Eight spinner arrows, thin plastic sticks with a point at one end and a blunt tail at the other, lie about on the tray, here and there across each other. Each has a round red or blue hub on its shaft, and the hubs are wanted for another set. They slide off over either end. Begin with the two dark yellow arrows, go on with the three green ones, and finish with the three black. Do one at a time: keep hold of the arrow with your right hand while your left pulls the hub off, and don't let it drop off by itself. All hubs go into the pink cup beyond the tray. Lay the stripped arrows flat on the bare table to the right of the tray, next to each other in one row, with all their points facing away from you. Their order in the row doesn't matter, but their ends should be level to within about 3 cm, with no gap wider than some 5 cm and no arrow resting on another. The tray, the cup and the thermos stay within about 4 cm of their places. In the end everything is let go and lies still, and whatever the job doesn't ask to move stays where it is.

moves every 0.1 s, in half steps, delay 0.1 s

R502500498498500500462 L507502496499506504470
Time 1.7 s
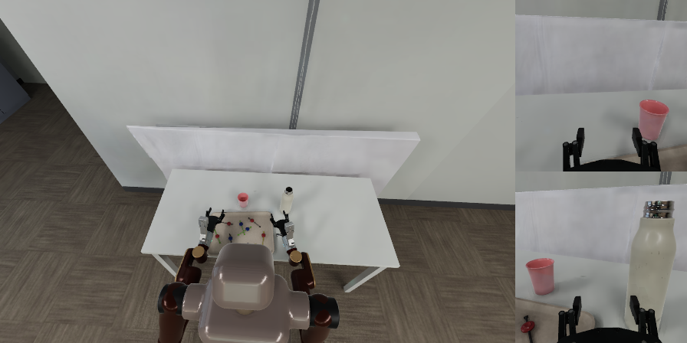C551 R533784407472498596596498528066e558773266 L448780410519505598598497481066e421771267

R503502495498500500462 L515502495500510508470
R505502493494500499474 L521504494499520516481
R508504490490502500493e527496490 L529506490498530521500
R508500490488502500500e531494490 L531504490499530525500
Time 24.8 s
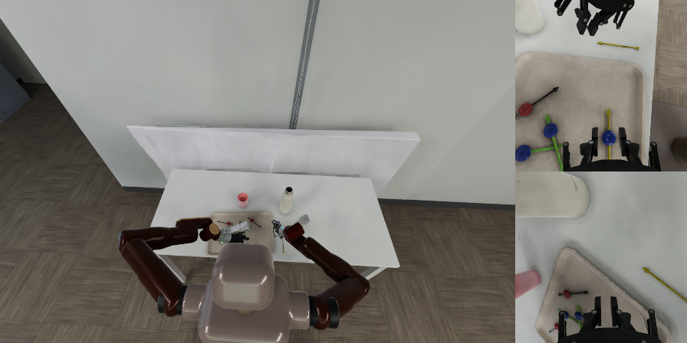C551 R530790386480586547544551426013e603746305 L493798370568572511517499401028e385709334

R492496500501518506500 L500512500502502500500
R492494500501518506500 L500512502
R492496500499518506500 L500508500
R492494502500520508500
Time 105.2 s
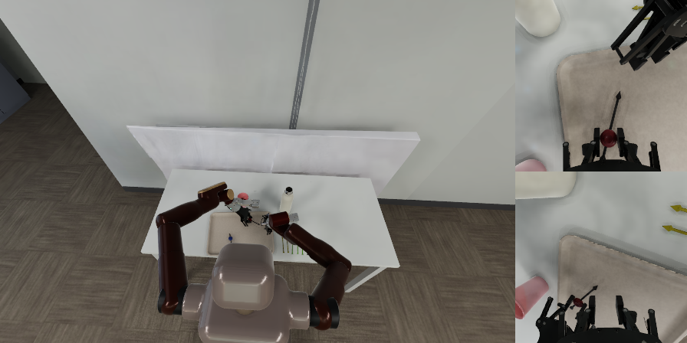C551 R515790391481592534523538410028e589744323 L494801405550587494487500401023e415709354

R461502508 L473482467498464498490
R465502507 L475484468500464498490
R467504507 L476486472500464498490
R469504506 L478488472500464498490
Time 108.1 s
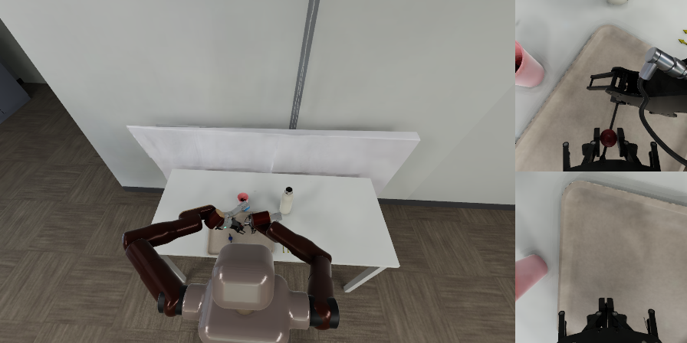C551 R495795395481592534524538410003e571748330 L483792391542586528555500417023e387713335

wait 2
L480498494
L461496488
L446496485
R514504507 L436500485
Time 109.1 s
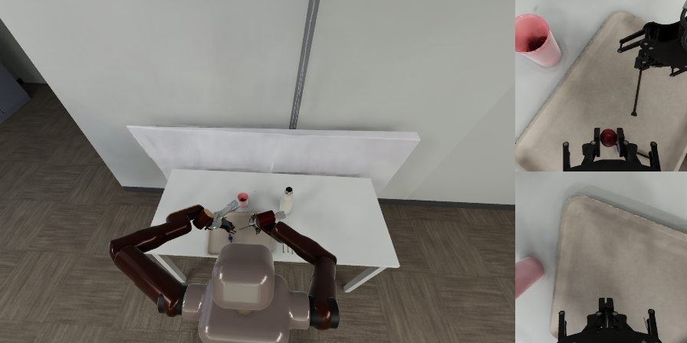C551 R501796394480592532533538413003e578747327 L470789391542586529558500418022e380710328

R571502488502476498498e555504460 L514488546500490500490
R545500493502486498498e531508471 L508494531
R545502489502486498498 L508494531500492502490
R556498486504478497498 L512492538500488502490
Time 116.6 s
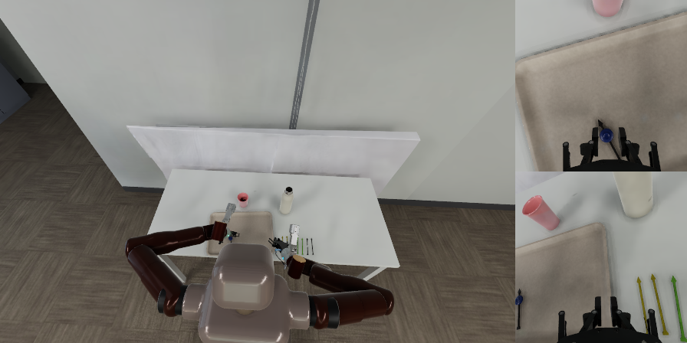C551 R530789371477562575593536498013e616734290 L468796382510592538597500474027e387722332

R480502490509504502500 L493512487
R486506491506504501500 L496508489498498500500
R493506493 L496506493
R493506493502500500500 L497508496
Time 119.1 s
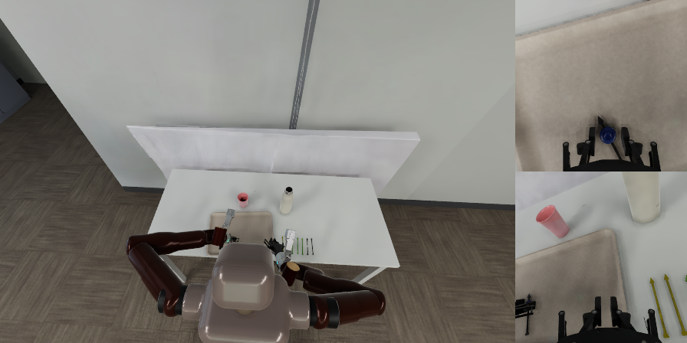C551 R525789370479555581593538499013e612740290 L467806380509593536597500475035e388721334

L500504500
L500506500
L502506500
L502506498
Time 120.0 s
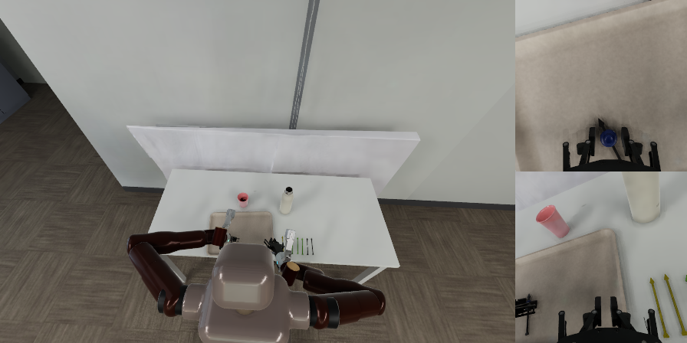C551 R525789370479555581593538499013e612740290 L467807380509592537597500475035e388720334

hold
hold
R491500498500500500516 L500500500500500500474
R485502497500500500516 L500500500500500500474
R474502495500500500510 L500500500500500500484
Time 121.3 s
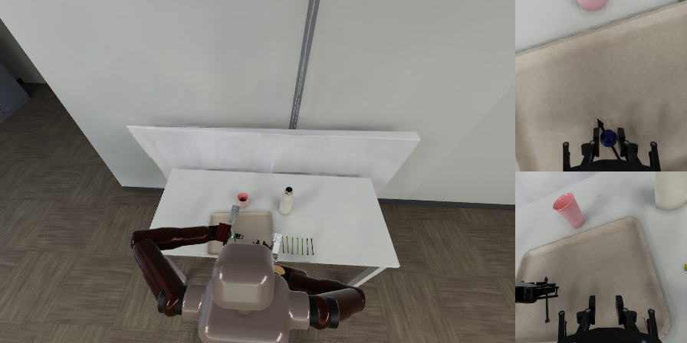C551 R509790367479555581593537499028e598755295 L475799381511593535595500470024e393718340

R466504495 L568476521502518500490e545486538
R461504500 L562478522502522500490
R460506504e456532493 L563480520502528500490
R475502505e468526484 L538484517502516500490
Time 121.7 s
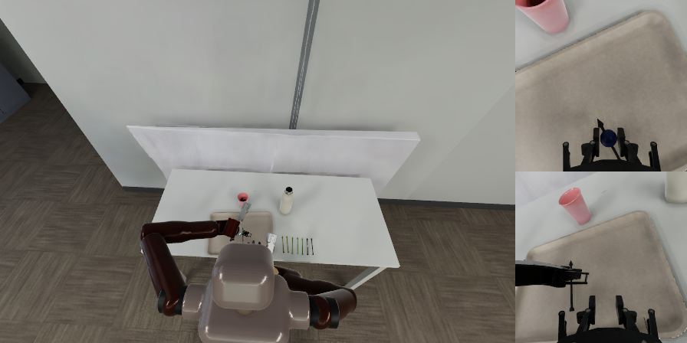C551 R501791367479555581593537499028e592760295 L489795385517593533589500454024e400717346

R481506508 L529488512502510500490
R479506519 L533488512500512500490
R479506525 L535486513502508500490
R485504528e474516493 L529488512
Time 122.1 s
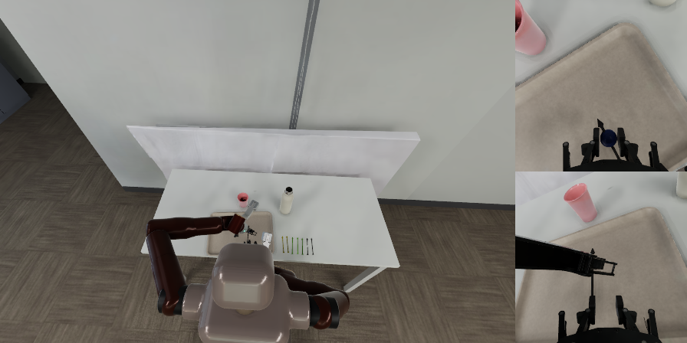C551 R497792368479555581593538498028e587764294 L494794387519593532586500448024e405716348

R491504526e479514488 L515494505
R496506521 L505494505
R498504521 L501496504
R497500517 L501496504
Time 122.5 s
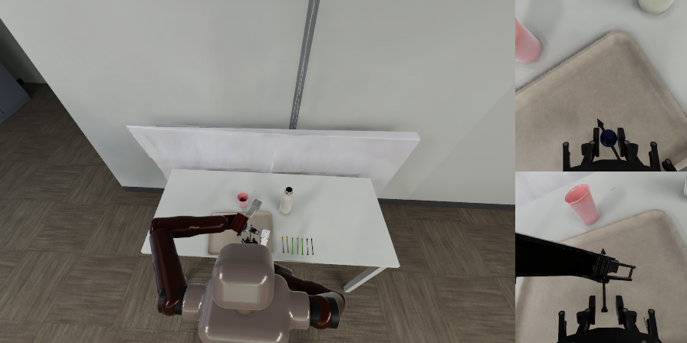C551 R495794373479555581593538498028e583766293 L497793387519593532585500448024e407715350

R499500516e490508490
R499500516e487510486
R501504514
R499502515
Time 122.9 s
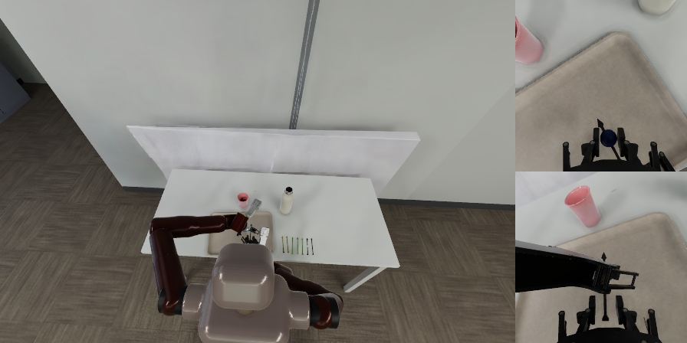C551 R495794376479555581593538498028e581767292 L497792388520592533585500448024e407715350

R500500510
R499498506
R501498504
R500496502
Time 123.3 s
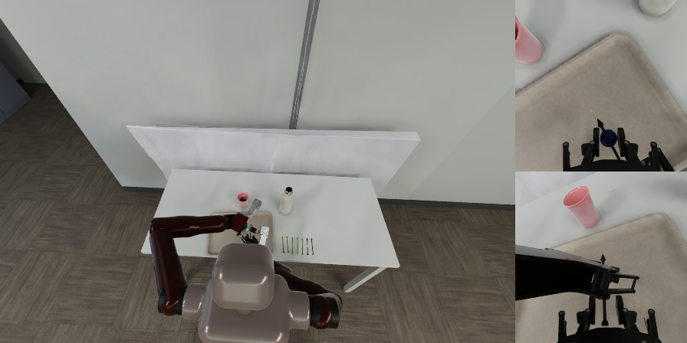C551 R495794377479555581593538498028e581767293 L497792388520592533586500448024e407715350

R500496502
R500496502
R500498502
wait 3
R498498500500500500473
R496498501500500500473
R496498501500500500485
hold
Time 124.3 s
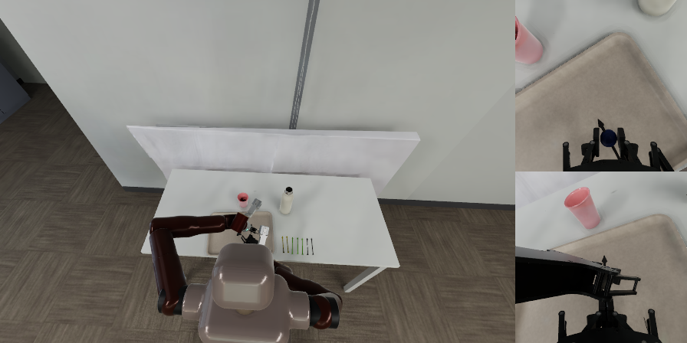C551 R495794377479555581593538498003e581767293 L497792388520592533586500448024e408715350

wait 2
L502500520
L502498540
Re492508483 L501494557
Re492508479 L503492563
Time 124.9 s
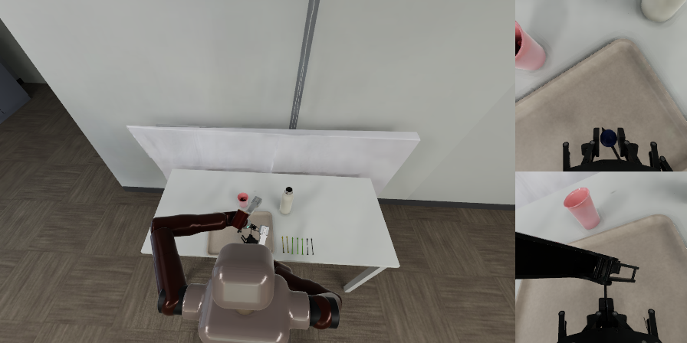C551 R495794378480555581593537498003e581767293 L497792393520593532585500448024e409715351

R521504492 L501490557
R545504491 L499488547e511512502
R570506492497502496498 L496490540502502500490e504514499
R576504491 L495494534
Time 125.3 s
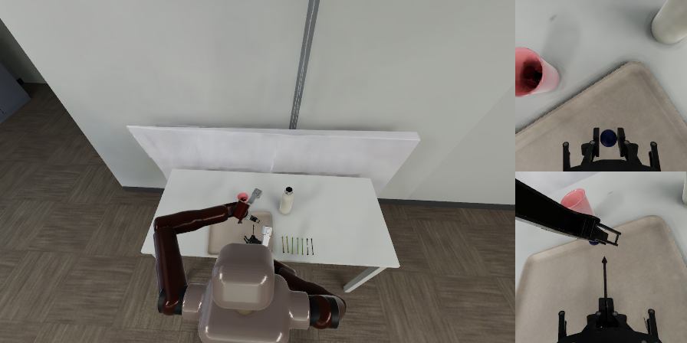C551 R500794376479555581593538499003e585766289 L498790404520592533585501448024e412715352

R576502491498500498498e552474457 L492492530
R578504490497500496498e552470455 L490488533502500500490
R580504490495502495498 L491484535
R580504490495502495498 L490484533502500498490
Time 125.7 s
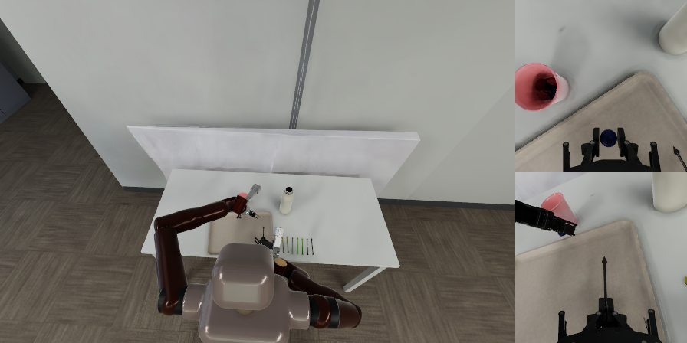C551 R514795374479557579593537498003e596759282 L496788410520592534585500448024e412715352

R550500496 L494490522e498504498
R550502496 L492492520502500500490
R562502491498500498498 L489492525502502500490
R582504489495500495498 L486488533504502499490
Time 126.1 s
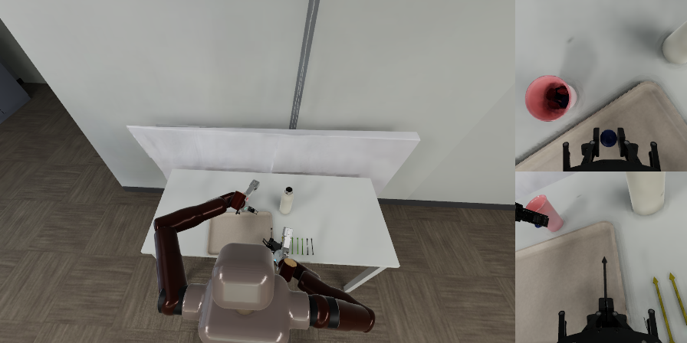C551 R525795372479559578593536497003e605752278 L495786415522591535585500447024e412714352

R550500494 L490490522
R550502496497500495498 L490490520
R562502491 L489488527502500498490
R582502491497502495498 L489484535
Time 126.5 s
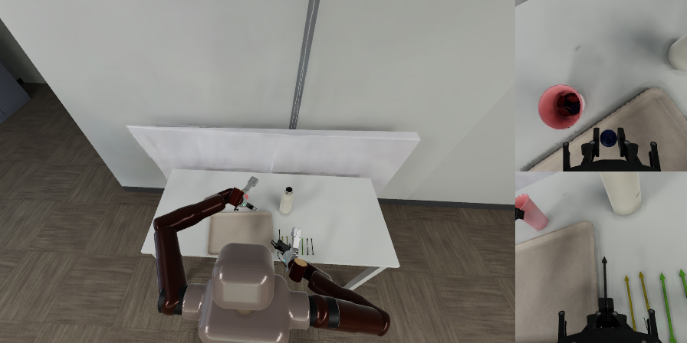C551 R539795371480562576594535496003e613741275 L493783421523590537585500447024e412713352

R549504492e520462480 L491490518
R548502494 L492490520502500500490
R561502490497498496498 L493490524
R582504489494500493498 L488488531504500499490
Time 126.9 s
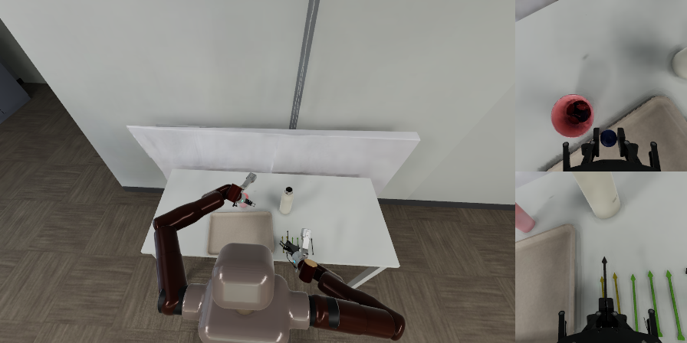C551 R548796369481564575594534495003e618731272 L491782425524590537585500447024e413712353

R550502494 L493492518e500482502
R550504494497500495498 L493496516e500480502
R561504490 L488498521502502500490
R580504492497498495498 L487498525
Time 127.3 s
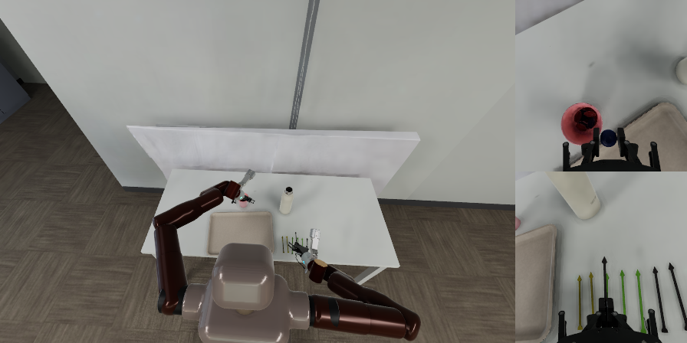C551 R561796367482566573594533493003e623715272 L490780430525588539584500446024e413710353

R551508492495498495498 L491500514
R550506494497498495498 L493502514502500500490
R559506490495498497498 L495504513
R577510488494500493498 L489504518502500500490
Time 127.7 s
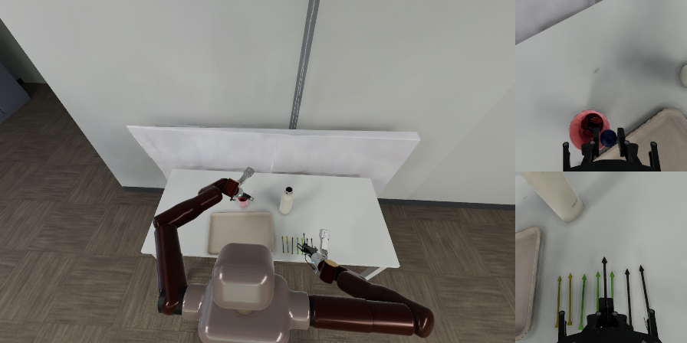C551 R572796366483568571595532493003e624702273 L489779434526588540584500446024e414710354

R567514488494498493498 L491510516
R555518489495498495498 L494514511502500500490
R545518493 L496514509e502492502
R525512495 L496512503e500490502
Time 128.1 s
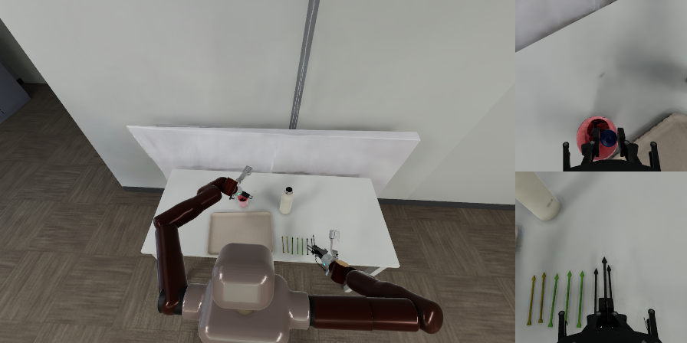C551 R583798364484570570595529492003e624694275 L488781437527587541584500446024e414710354

R517516494497498496498 L495508503
R511520496 L498510500
R511522496 L498512500502500500490
R509518496 L498512500
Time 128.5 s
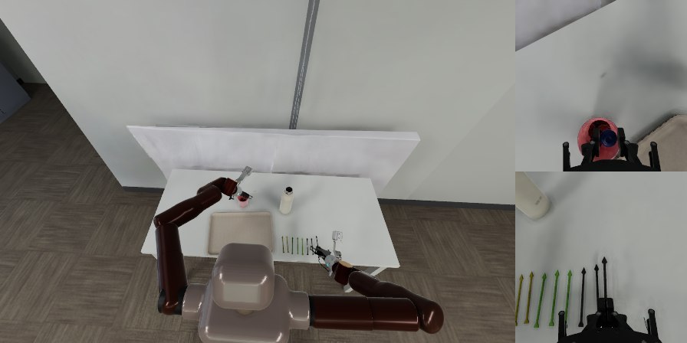C551 R587801364485571569596528492003e624694275 L488782438527587542584500446024e415709354

R505512497 L497510496
R501514496498498498498 L498512498
R497518496 L496516499
R500518498 L496520499
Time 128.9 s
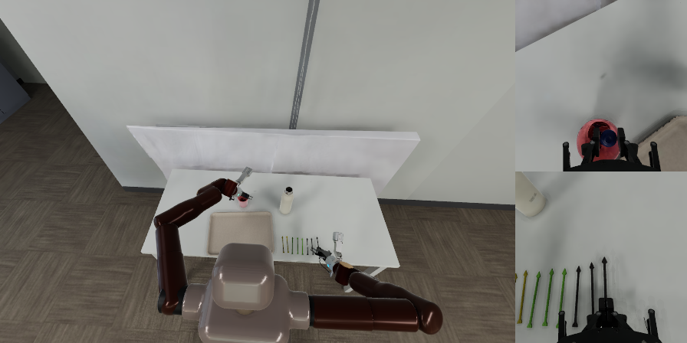C551 R588803363485571569596528492003e624696274 L488783438527586543584500446024e415710354

R500516500 L500518498
R500510500 L499514496
R500506498 L499508496
L498504498
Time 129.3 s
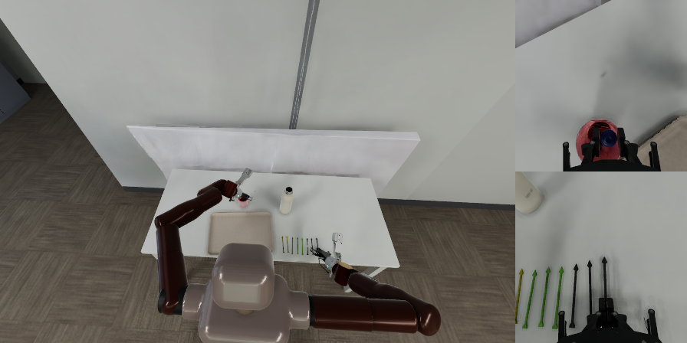C551 R588805363485571569596528491003e624698274 L488785438527586543584500446024e415710354

L498504498
L498504498
L498504498
hold
hold
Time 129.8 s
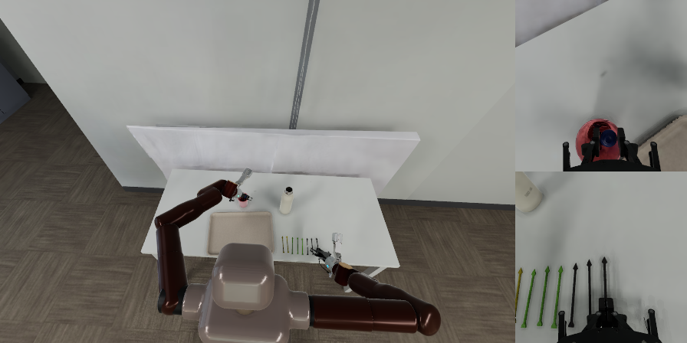C551 R588806363485571569596528492003e624698274 L488786438527586542584500446024e415711354

hold
hold
R500500500498500500514 L500500500500500500514
R500500500498500500510 L500500500500500500505
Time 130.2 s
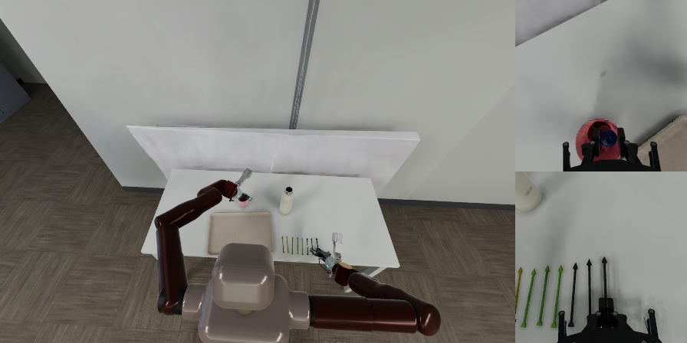C551 R588806363485572568596527492004e624698274 L488786438527586542584500446025e415711354

R500498502500500500507
hold
hold
hold
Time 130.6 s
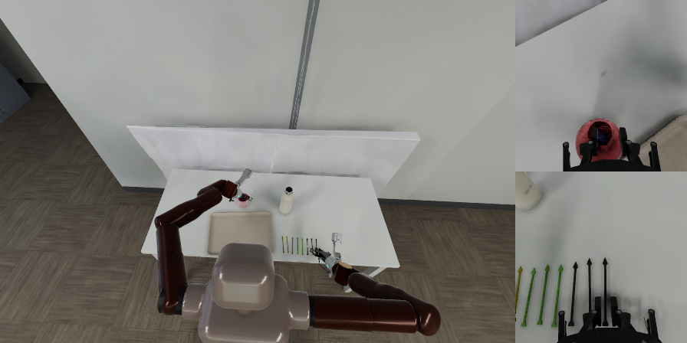C551 R588806363485572568596527492013e624698274 L488786438527586542584500446029e415710354

hold
R500482500 L500480500
R500464500 L500462500
R490440500 L494432493
R484426499 L486416482
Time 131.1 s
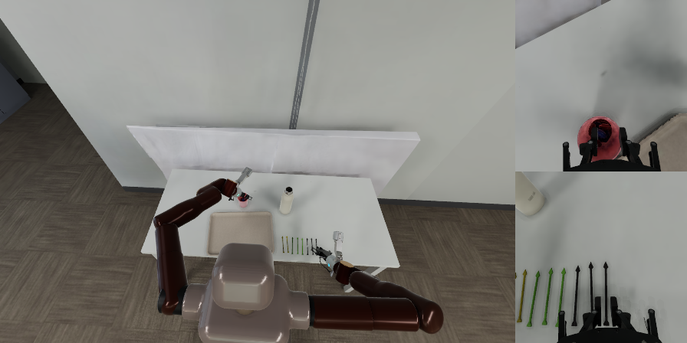C551 R588801363486572568596527491013e623692275 L487782437527587542584500446029e413709353

R476418501 L476416470
R472420502 L469424459
R472430502 L469440459
R474442501 L474448464
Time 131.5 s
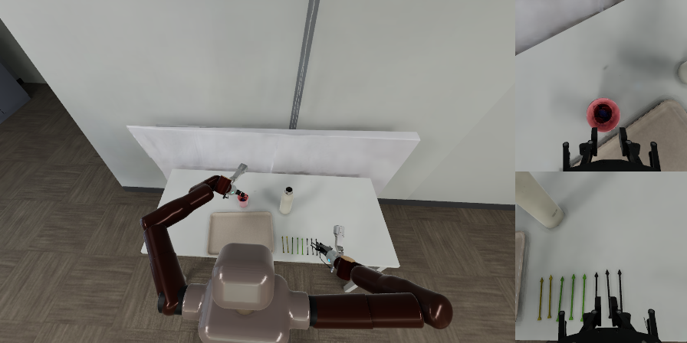C551 R584785364485572568596528491013e620677275 L481767430526587542584500446029e405703350

R484468501e494488479 L488470480
R494488499e501504484 L499486496
L502496500
L502496500
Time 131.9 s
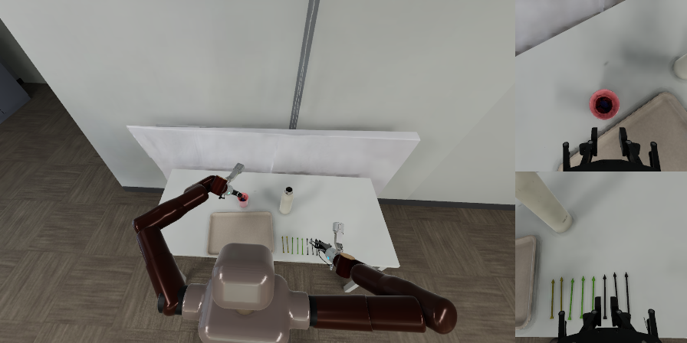C551 R582779364485572568596527492013e618673273 L478763427527587542584500446029e400701347

R496502499 L502496500
R496502499 L502496500
L502496500
hold
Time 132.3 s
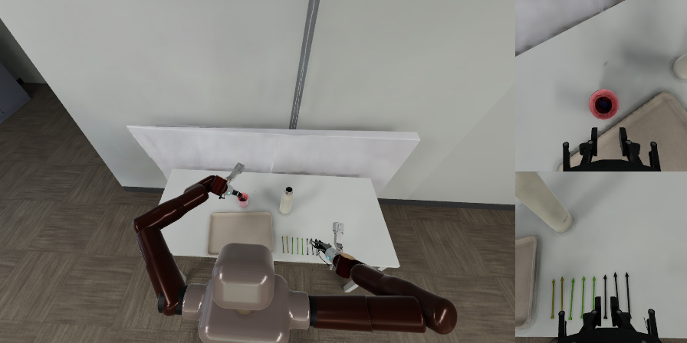C551 R582779364485572568596527492013e618673273 L478763427527587542584500446029e400701347

hold
hold
hold
hold
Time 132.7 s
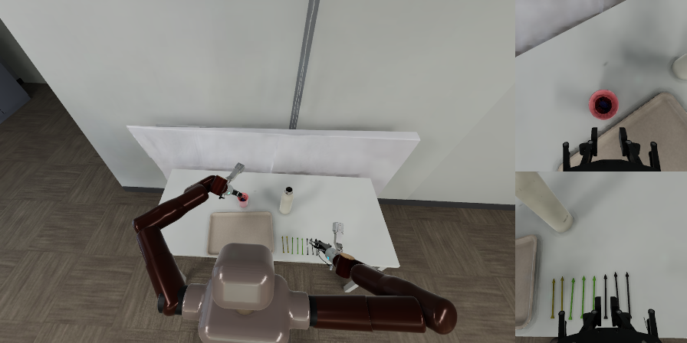C551 R582779364485572568596527492013e618673273 L478762427527587542584500446029e400701347

hold
hold
hold
hold
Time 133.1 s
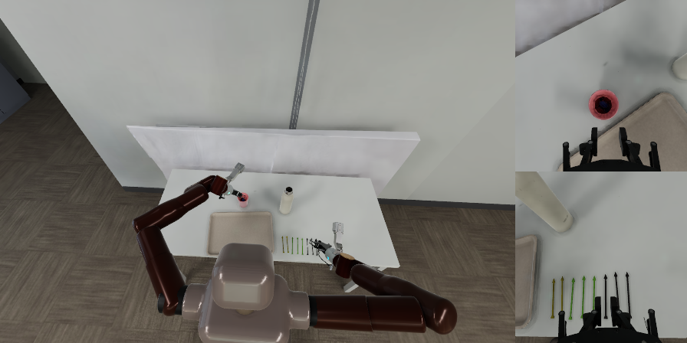C551 R582779364485572568596527492013e618673273 L478762427527587542584500446029e400701347

hold
hold
hold
hold
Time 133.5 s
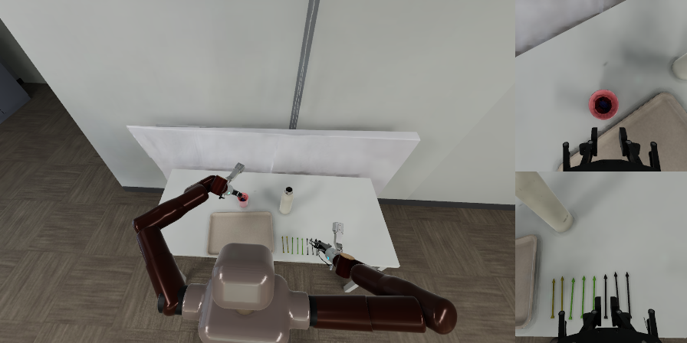C551 R582779364485572568596527492013e618673273 L478762427527587542584500446029e400701347

done
